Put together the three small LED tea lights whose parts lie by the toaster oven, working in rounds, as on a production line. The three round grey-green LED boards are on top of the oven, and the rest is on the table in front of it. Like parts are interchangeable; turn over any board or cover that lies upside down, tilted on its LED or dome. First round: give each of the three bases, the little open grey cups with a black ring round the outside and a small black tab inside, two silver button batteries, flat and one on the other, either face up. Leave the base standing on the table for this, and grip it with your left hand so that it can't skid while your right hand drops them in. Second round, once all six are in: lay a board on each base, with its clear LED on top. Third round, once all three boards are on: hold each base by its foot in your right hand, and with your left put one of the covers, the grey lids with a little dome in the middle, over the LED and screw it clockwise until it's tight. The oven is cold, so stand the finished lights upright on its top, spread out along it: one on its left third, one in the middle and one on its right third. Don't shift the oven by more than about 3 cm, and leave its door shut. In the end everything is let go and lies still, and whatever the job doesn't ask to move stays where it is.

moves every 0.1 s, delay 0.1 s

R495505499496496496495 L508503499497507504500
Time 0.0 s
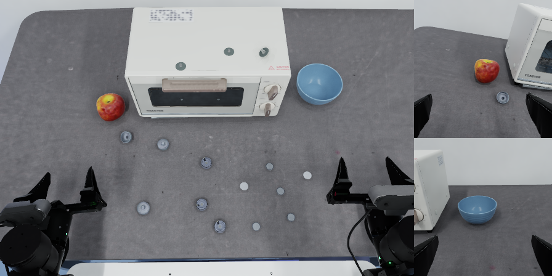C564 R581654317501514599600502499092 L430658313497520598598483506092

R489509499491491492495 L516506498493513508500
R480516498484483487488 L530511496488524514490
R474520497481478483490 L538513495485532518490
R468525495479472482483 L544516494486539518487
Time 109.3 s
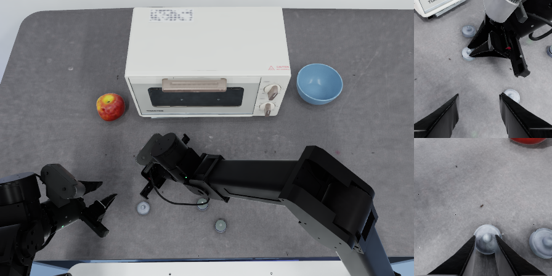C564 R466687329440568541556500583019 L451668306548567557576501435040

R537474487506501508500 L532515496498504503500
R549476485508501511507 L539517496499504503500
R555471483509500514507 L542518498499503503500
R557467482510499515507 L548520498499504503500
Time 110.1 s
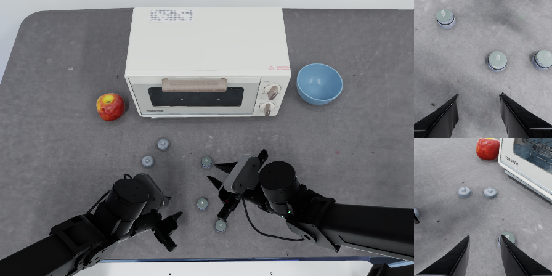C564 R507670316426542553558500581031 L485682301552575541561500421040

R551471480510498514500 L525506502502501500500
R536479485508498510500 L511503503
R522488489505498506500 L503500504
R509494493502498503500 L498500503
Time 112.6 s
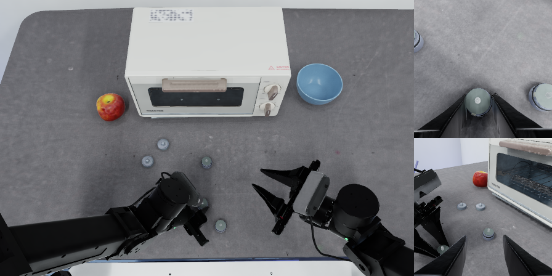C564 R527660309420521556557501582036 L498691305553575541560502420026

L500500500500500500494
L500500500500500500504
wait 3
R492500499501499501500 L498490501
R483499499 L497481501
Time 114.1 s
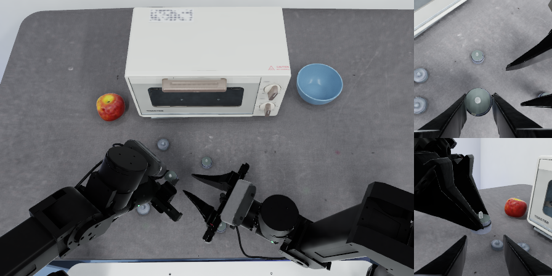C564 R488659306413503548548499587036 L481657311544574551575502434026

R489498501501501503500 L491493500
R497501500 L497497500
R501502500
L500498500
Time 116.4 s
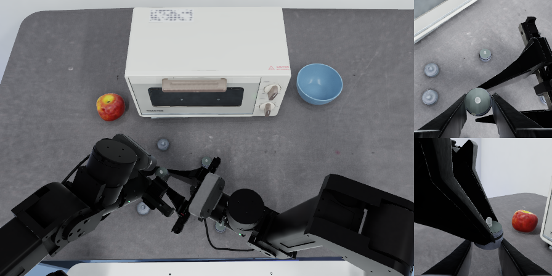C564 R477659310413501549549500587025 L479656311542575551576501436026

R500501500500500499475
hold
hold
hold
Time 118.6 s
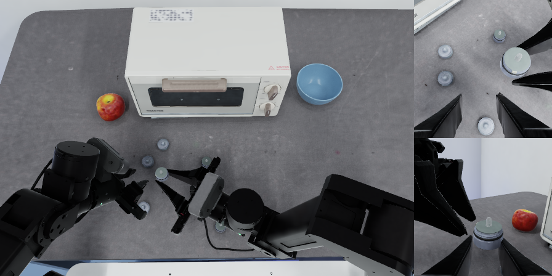C564 R477659310413501549549500587025 L464665314544577547573499432031

L489542538504515499491
L492539537505514499494
L496527527505511498495
L499516520504508498500
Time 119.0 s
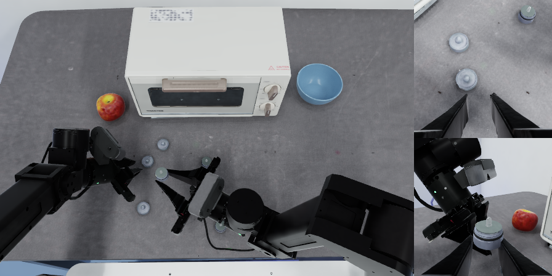C564 R477659310413501549549500587025 L459683326550577540563499423022

L501505511504505498500
L502500504502503499500
L502498500
L502499499
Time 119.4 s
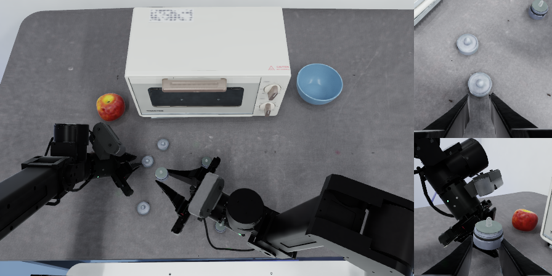C564 R477659310413501549549500587025 L459684329552575540560501420021

L502500499
L502500499
L501500499
hold
hold
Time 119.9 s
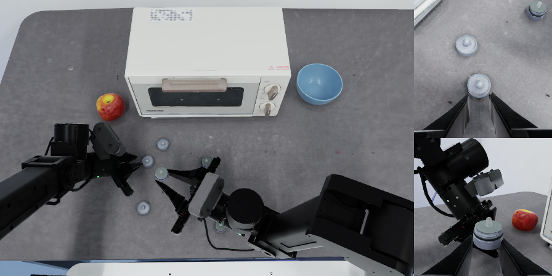C564 R477659310413501549549500587025 L459684329553575540560501420021

hold
hold
L506507504
L512514507
L512514509
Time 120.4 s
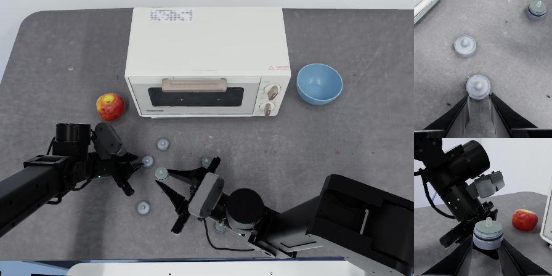C564 R477659310413501549549500587025 L462686330554575538559499419021

L509512510
L504507507
L500502504
L499500503501498501479
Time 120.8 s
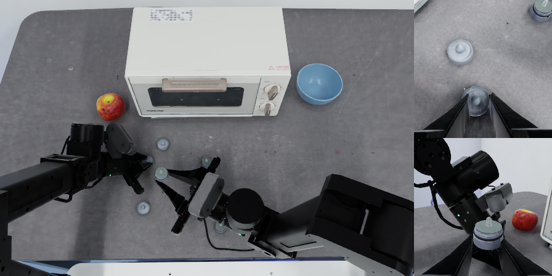C564 R477659310413501549549500587025 L464689332554575539559500419021

L499500502501499501479
L499501502501499501493
L498501501501499501493
L499501501500499501493
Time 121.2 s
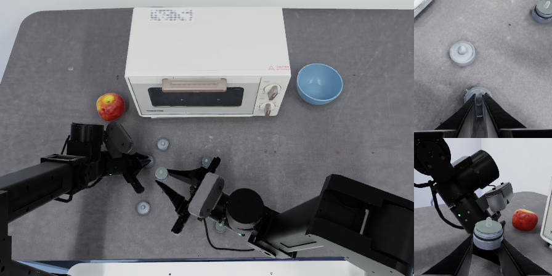C564 R477659310413501549549500587025 L464689332553575540559501420008

hold
hold
hold
hold
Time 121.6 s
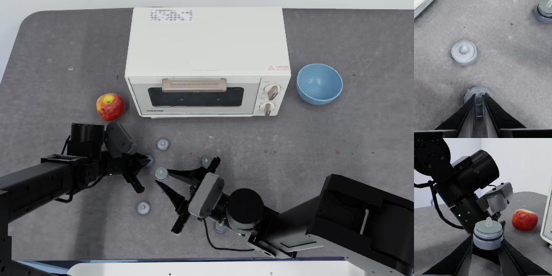C564 R477659310413501549549500587025 L464689332553575540560501420008

L496491496
L492482492
L492468484
L494459475
L500453467
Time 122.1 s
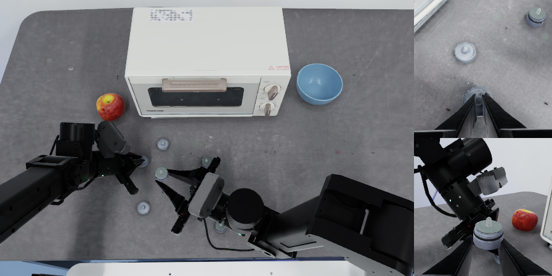C564 R477659310413501549549500587025 L461678328552575542561503421008

L504452462
L511452462
L515453463
L516458468
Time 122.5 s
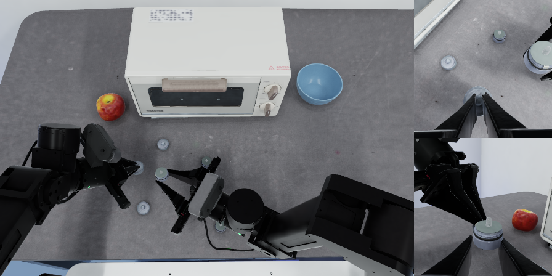C564 R477659310413501549549500587025 L465658315553574541559503419008

L516463472
L512475481
L508483488
L502492494
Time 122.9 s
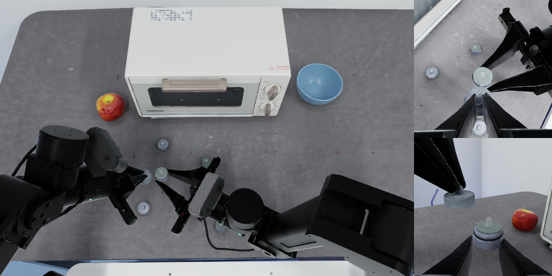C564 R477659310413501549549500587025 L471647307553575540559502419008

L500496498
L499498500
L500498501
L500498501
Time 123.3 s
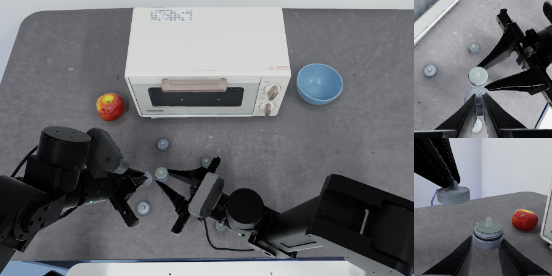C564 R477659310413501549549500587025 L471646306552575540560501420008

L500498501
L500498501
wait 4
L507500505
L514501509
L517503512
L517504512
L511507509
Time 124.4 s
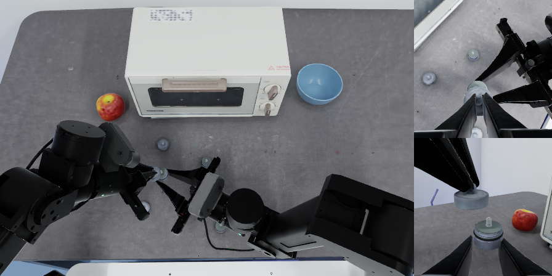C564 R477659310413501549549500587025 L477647310553575540559501419008

L506509506
L502511502
L501512501
L500508500
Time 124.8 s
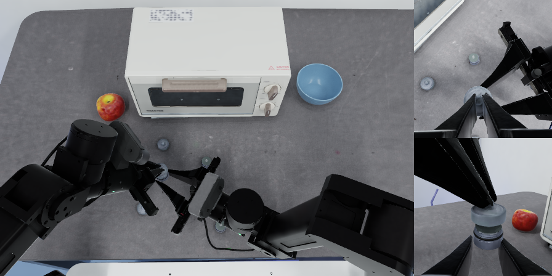C564 R477659310413501549549500587025 L478650311553575540560501420008

L500503500
hold
hold
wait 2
L500501500500500500514
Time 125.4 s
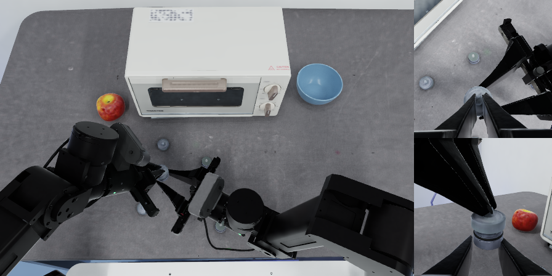C564 R477659310413501549549500587025 L478651311553575540560501420008

L500501500500500500513
L500501500500500500509
hold
hold
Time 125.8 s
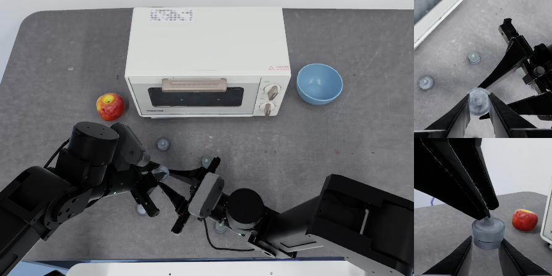C564 R477659310413501549549500587025 L478651311553575540560501420019

hold
L500495501498499500500
L500491501497497500500
L500493499488491502505
L499498498480485504505
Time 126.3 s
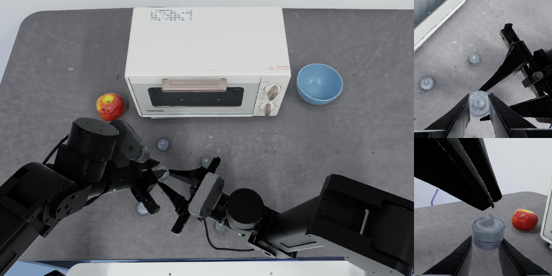C564 R477659310413501549549500587025 L479648312552576540562499422020

L498504497473476508508
L497506496469470511506
L496506496470466514509
L495506495471465517506
